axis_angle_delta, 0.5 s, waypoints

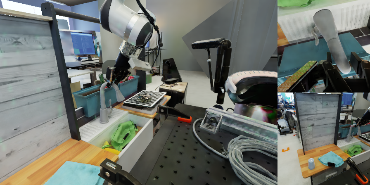R 644 -220 202, 48 14 -87, 6 98 20, 36. Camera 220 266 373, 47 -83 -31, -87 -50 0

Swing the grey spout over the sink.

position: -0.2 0.2 0.2; rotation: 0.08 0.39 0.92 0.5; gripper: 3.5
